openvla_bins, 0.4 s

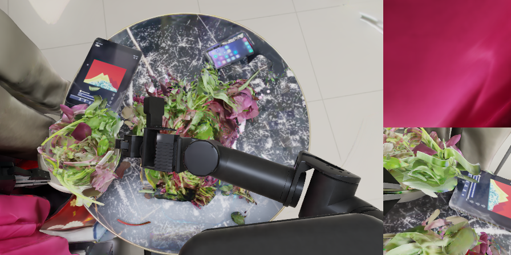R -198 45 851, -68 -4 73, 73 6 68, 8. L -403 137 823, 71 7 70, -56 67 49, 8. Camera 909, 0 -27 -96

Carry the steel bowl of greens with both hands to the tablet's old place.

128 130 135 128 128 128 0 128 130 135 128 128 128 0
